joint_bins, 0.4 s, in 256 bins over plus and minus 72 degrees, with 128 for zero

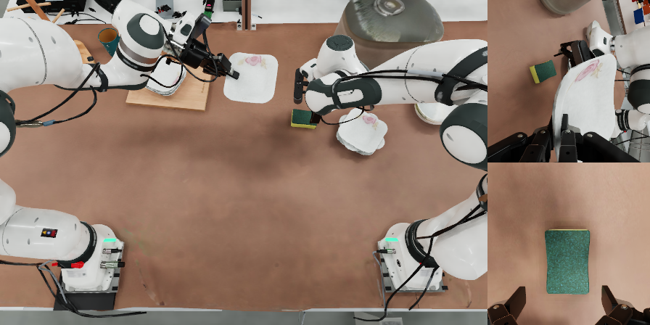R joints 41 19 -10 -126 6 144 -57, 477 -243 77, -1 0 -100, 99 -12 -1, 89. L joints -6 14 -28 -115 -65 131 37, 479 45 294, -13 -82 -56, -35 -48 80, 10. Camera -92 7 1032, 36 1 -93, 0 -100 -1

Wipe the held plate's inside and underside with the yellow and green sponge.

125 136 131 129 129 135 129 254 128 128 128 128 128 128 128 1
